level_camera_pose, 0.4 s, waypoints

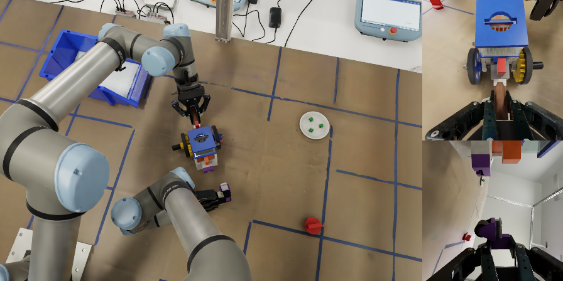R 49 845 95, 97 -2 25, -8 -97 24, 34. L -55 909 371, 15 80 -58, -97 0 -25, 23. Camera 972, 0 95 31, 100 0 0
R512711274597498525492403524034 L486727343515580442403500475023

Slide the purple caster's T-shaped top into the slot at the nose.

R502721283597499525492403525009 L486727343515580442403500475000
